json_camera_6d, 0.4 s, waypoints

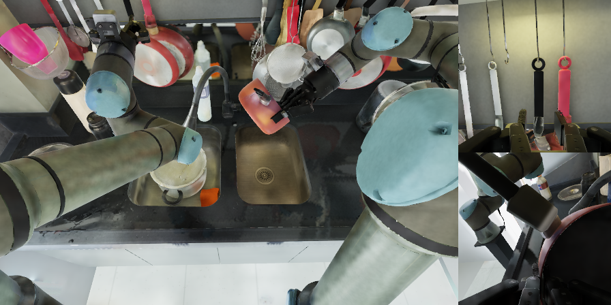R 131 -98 658, -77 60 20, -21 -55 81, 5. L -275 -345 625, -15 -80 58, 99 -9 13, 36. Camera 922, 0 -55 -83
{"right": {"position": [0.131, -0.098, 0.658], "rotation": [-0.600, -0.580, -0.551, -0.214, -0.547, 0.809], "gripper": 0.005}, "left": {"position": [-0.275, -0.345, 0.625], "rotation": [0.057, -0.589, -0.806, 0.987, -0.089, 0.135], "gripper": 0.036}}

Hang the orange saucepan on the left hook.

{"right": {"position": [0.126, -0.101, 0.645], "rotation": [-0.538, -0.699, -0.471, -0.193, -0.442, 0.876], "gripper": 0.000}, "left": {"position": [-0.275, -0.345, 0.625], "rotation": [0.057, -0.589, -0.806, 0.987, -0.088, 0.134], "gripper": 0.036}}
